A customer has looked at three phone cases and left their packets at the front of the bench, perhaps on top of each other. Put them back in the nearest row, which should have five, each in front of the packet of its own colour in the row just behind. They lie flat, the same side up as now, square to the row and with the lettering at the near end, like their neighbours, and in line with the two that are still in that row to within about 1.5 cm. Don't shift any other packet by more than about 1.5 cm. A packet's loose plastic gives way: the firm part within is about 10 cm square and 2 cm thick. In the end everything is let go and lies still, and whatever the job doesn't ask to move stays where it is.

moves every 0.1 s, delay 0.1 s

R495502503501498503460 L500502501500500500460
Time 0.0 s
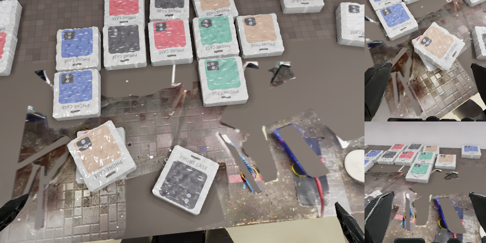C568 R568613263467524591594505533082e563631206 L431616272537559571590496457082e417611208

R491505506501497505460 L501504502500501500460
R487507508501495507460 L501505504501501501460
R485507509501494506460 L501505504501501501460
R485507509501494506462e495505500 L501506504501501501465e502495492
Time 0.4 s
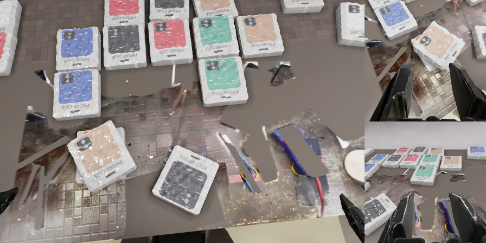C568 R566615266462520590592510537030e562633207 L431617272538559571590495456026e418612208

R485507509501494506477e495504499 L501506503500501501483e503493490
R484505508501494506500 L503504504
R485505509502494506500 L503502505503502500500
R488504507501495504500 L502502503
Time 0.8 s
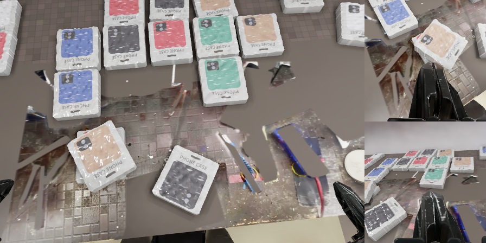C568 R561617269455516588589517542000e560635208 L431619273537560571590496456000e418611206

R488505506501495504500 L501503503
R487504507501495504500 L501504504
R486505508501495504500 L501505504501502501500e501497497
R485505509501494504500 L501505503e501496497
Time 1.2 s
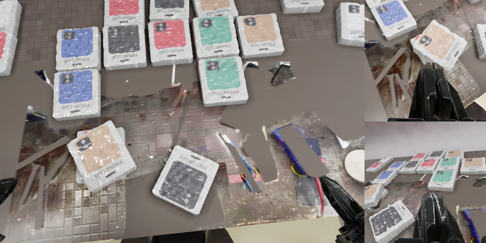C568 R557619271450512586585522547000e558637210 L432621274539559571589495455000e418612206

R485506509501494504500 L501504503
R485505509501494504500 L502503504
R490504505500496502500 L502502503
R490503505500496502500 L502502503501501501500
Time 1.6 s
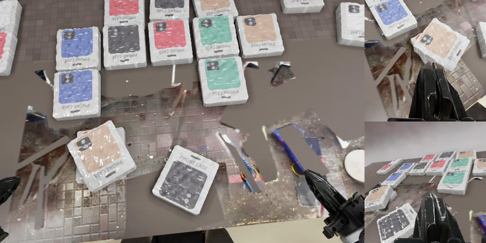C568 R552621274443508582580527554000e557640213 L432623275539560570589496454000e419611205

R489504506500496502500 L502503503
R486504508501495503500e498502502 L502503503
R485505508500494503500 L502504503501502501500
R483504508501493503500 L501504503
